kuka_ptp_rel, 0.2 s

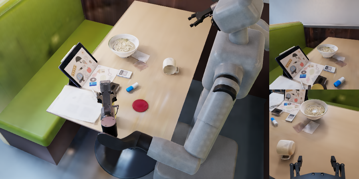R joints -52 29 79 -127 32 46 69, 250 -435 258, 76 31 -57, 36 -93 -2, 71. L joints -13 50 2 -85 -38 15 -65, 492 254 229, 48 -85 -23, -87 -49 0, 30. Camera 90 895 1090, 25 -61 -75, -93 -37 0

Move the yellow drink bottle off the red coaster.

L: PTP_REL {A1 -0.08, A2 -0.13, A3 0.33, A4 0.33, A5 0.05, A6 -0.44, A7 0.07}
L: GRIP(0.0)
